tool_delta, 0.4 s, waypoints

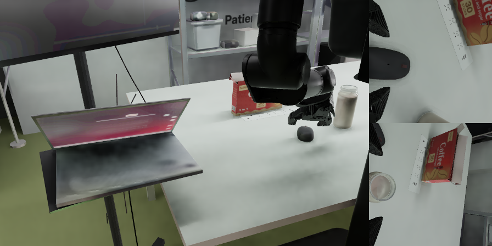R 630 335 1063, -47 57 68, 82 0 57, 95. L 440 500 1009, 12 74 66, 98 0 -18, 81. Camera 542, -2 42 91, 100 5 0

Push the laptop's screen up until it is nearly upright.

R499500500500500500499 L511465469509504493501
